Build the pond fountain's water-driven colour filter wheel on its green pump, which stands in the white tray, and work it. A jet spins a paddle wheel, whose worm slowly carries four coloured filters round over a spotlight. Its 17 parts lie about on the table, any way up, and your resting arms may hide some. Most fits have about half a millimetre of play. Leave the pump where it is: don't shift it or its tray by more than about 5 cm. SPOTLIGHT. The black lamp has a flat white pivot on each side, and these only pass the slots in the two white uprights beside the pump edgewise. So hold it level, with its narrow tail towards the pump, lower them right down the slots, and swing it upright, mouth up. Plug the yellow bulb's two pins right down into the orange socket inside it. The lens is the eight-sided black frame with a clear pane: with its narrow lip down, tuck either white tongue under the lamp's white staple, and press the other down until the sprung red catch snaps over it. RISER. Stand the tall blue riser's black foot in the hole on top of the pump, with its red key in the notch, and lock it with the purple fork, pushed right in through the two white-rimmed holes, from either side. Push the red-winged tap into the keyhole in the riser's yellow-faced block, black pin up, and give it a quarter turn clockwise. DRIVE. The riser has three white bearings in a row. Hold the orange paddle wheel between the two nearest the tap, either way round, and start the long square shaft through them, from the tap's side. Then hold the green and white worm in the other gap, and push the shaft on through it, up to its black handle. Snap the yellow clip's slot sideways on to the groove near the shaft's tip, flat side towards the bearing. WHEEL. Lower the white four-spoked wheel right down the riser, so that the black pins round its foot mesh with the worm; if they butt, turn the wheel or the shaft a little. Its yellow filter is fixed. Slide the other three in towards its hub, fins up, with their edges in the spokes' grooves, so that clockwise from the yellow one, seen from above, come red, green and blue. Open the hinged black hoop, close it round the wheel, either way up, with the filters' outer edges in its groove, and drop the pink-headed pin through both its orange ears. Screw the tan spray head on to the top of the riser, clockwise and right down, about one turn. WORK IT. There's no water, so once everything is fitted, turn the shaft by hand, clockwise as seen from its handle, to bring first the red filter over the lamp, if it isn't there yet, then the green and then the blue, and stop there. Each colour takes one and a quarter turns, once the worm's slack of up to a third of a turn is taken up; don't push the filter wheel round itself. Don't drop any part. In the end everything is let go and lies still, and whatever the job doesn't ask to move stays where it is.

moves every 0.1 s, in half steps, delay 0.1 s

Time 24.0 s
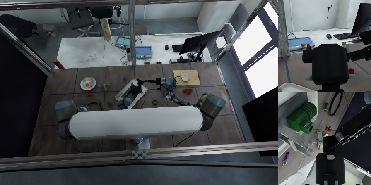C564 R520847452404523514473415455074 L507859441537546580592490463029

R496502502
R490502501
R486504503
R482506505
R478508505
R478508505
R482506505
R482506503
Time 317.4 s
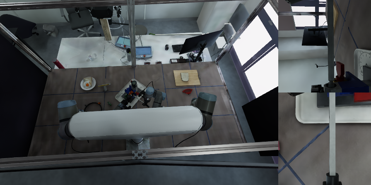C564 R522874391490599491561513578019 L487871422562512577492599492020

R494500506
R494500506
R494500506
R494500506
R494500506
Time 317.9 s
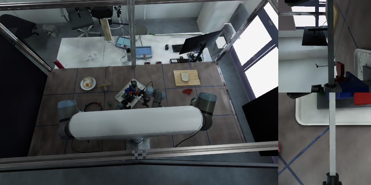C564 R521874392490599491561513578019 L487871422562512577492599492020

R494500508
R492500508
R489498509
R487498511
R487498511
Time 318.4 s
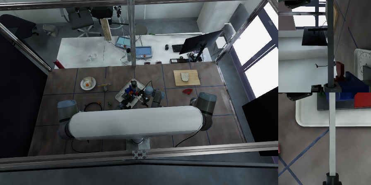C564 R520874393490599491561513578019 L487871422562512577492599492020

R487498511
R487500511
R487500513
R485500513
R485500513
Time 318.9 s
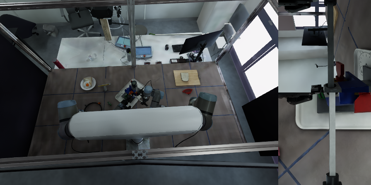C564 R518874394490599491561513578019 L487871422562512577492599492020

R485498511
R487498511
R487498511
R487498511
R487498511
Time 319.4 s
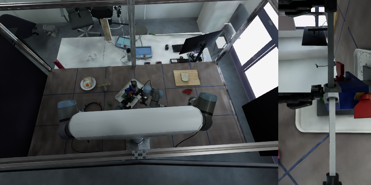C564 R516874396490599491561513578019 L487871422562512577492599492020

R485498511
R487498511
R489500509
R489498509
R489498509
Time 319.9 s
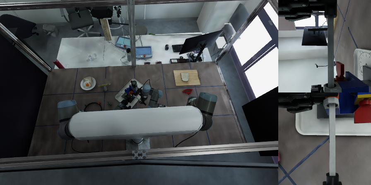C564 R514874397490599491561513578019 L487871422562512577492599492020

R489498509
R492498508
R492498508
R492500508
R492500508
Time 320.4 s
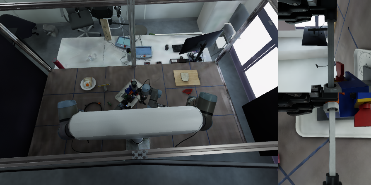C564 R513873398490599491561513578019 L487871422562512577492599492020

R492500508
R492500508
R494498508
R494498508
R494498506
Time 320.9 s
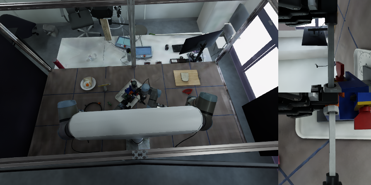C564 R512874399490599491561513578019 L487871422562512577492599492020

R494498506
R494498506
R494498506
R494498506
R494498506
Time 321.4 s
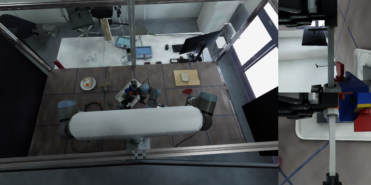C564 R511874400490599491562513578019 L487871422562512577492599492020

R496498504
R498498504
hold
hold
L500500500500498500514
L500500500500498500507
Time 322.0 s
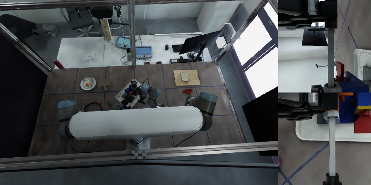C564 R511873400490599491561513578019 L487871422562512577492599492020

L500500500500498500507
L500500500500500500507
L502500500500500500507
hold
hold
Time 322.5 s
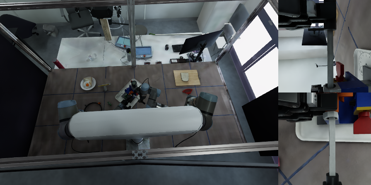C564 R511873400490599491561513578019 L487871422562512578492599492027

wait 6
L490500491
L483498483
L477496475
L465478456
L455460443
L453432439
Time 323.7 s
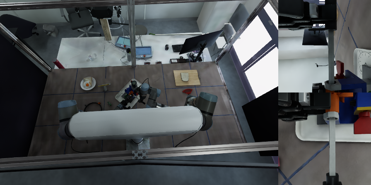C564 R511873400490599491561513578019 L485869418562511578492599492027

L453410439
L465424454
L476444469
L487468481
L493484490
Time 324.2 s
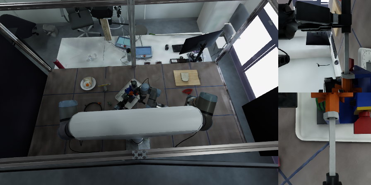C564 R511873400490599491561513578019 L479858411562511578492599492027

L496494494
hold
L502506502
L502508504
L504506504
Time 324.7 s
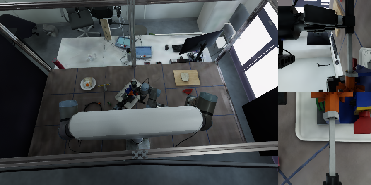C564 R511873400490599491561513578019 L478857411562512578492599492027

L504506504
L504502502
hold
hold
hold
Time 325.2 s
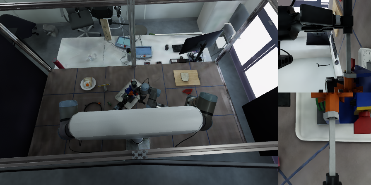C564 R511873400490599491561513578019 L479858411562512578492599492027

hold
hold
L489484487500500500525
L477468475500500500525
L461446452500500502525
L448428433500500502525
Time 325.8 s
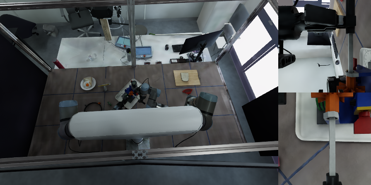C564 R511873400490599491561513578019 L477854408562511578492599492042

L455438443500500502517
L466456458
L479474475
L489488485
L494496492
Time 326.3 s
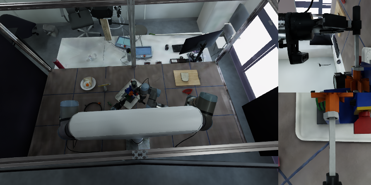C564 R511873400490599491561513578019 L472848403562512578492599492052

L498500496
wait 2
L502504502
L504510504500502506500
L507520510497502514500
L511534519497506524500
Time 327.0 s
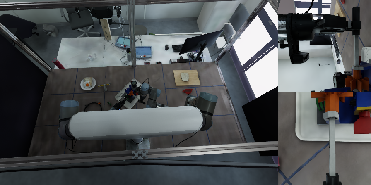C564 R511873400490599491561513578019 L472849402562514577489599491052

L512548529494506532500
L510562535490508541500
L504580542487508549500
L493594548483508557500
L477610553478508563500
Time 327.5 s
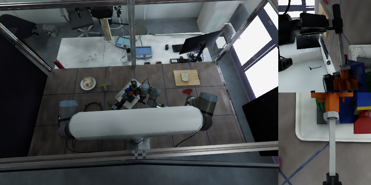C564 R511873400490599491561513578019 L474857407561529574470595488052

L457620556472506566500
L433628556466502570500
L409632553462498572500
L383632549456494572500
L359626542452488569500
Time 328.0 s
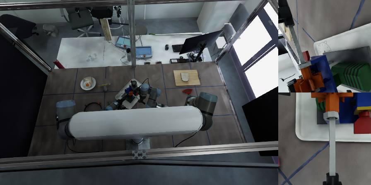C564 R511873400490599491561513578019 L466876415546560566438575475052

L340616533448484567500
L324604522446478565500
L315588509446474561500
L312570497447472557500
L314554487449468551500
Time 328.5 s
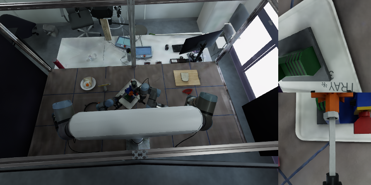C564 R511873400490599491561513578019 L438894418512588546421536451052

L325538478451468545500
L337524472456466539500
L356512468460468532500
L378504469466472526500
L403500472473476520500
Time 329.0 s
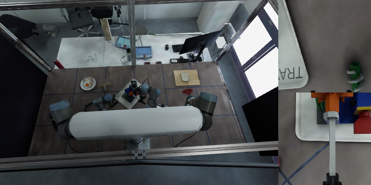C564 R511873400490599491561513578019 L417898415488596527425509435052

L431498480479482515500
L457496487487488509500
L474496492494492506500
L488496497
L496496500
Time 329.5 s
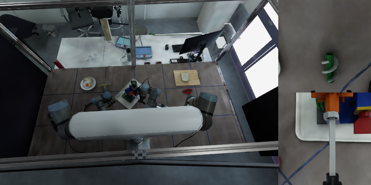C564 R511873400490599491561513578019 L408898412480597517430499429052

hold
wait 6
L506502496
L510506493
L515508487498500500500
L519510483
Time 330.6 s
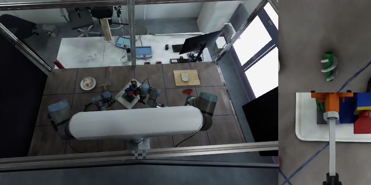C564 R511873400490599491561513578019 L408898412480597517430499428052

L519510481
L519512479
L519512479
L521512479
L521512479
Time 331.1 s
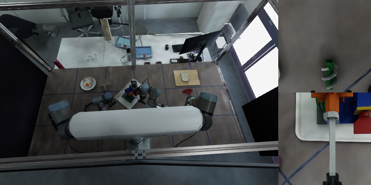C564 R511873400490599491561513578019 L411899409480597517430498428052

L521510479498500500500
L521510479
L519510479
L515514485
L509518490
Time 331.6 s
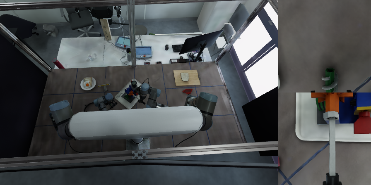C564 R511873400490599491561513578019 L414901406480597516431498428052

L502522494
L498526498
L498522500
L498522500
L498520500
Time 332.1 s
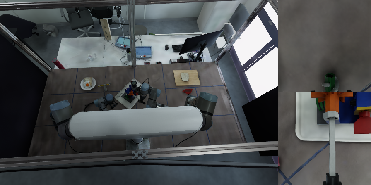C564 R511873400490599491561513578019 L414904406480597516431498428052

L498520500
L498516500
L498514500
L498514500
L498514500
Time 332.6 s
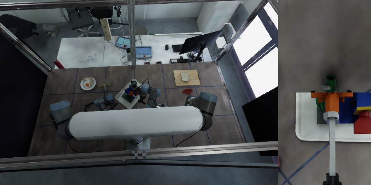C564 R511873400490599491561513578019 L414906406480597516431498428052

L498514500
L498512500
L500512500
L500512500
L500512500
